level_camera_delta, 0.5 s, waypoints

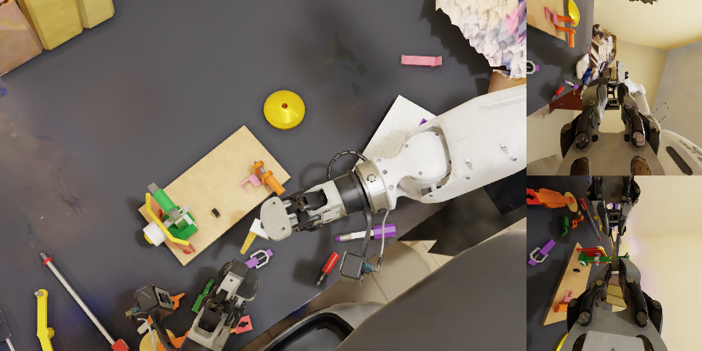R 6 825 150, -93 12 -35, -16 -98 7, 12. L -33 828 86, 43 -1 90, -17 -98 7, 15. Camera 1001, 0 96 27, 100 0 0

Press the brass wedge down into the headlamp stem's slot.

R500500500500500500488 L493499486500500500501
